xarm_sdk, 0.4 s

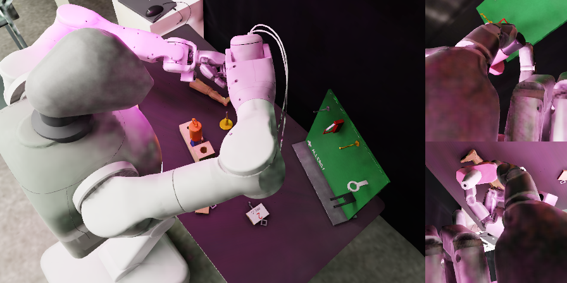R 526 -24 331, 5 -2 -100, -90 -43 -3, 61, tips -55 -62 201, -53 -136 201, -26 -78 97, -6 -81 91, 13 -87 80. L 517 3 251, -9 -90 -43, 98 -1 -19, 12, tips -46 88 189, -47 109 191, -28 80 95, -8 83 91, 11 89 81. Camera -20 -527 1156, 33 39 -86, 77 -64 0
right.set_servo_cartesian([525.8, -23.8, 330.8, -178.1, -2.2, -64.3])
right.set_gripper_position(548)
right.move_thumb(-55.0, -61.8, 201.5)
right.move_index(-53.3, -135.5, 200.7)
right.move_middle(-26.1, -78.3, 96.7)
right.move_ring(-6.4, -81.0, 91.1)
right.move_little(12.7, -87.3, 80.0)
left.set_servo_cartesian([516.9, 3.2, 251.2, -155.7, 62.0, 111.3])
left.set_gripper_position(105)
left.move_thumb(-45.6, 87.9, 189.0)
left.move_index(-47.1, 109.2, 190.7)
left.move_middle(-27.8, 80.3, 94.8)
left.move_ring(-8.5, 82.7, 90.6)
left.move_little(10.6, 88.9, 80.5)

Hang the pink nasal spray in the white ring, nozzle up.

right.set_servo_cartesian([526.4, -25.1, 322.9, -178.3, -2.5, -65.1])
right.set_gripper_position(273)
right.move_thumb(-47.5, -78.0, 198.6)
right.move_index(-45.5, -114.9, 198.0)
left.set_servo_cartesian([516.6, 3.3, 251.0, -155.7, 61.9, 111.2])
left.set_gripper_position(0)
left.move_thumb(-45.6, 87.9, 189.1)
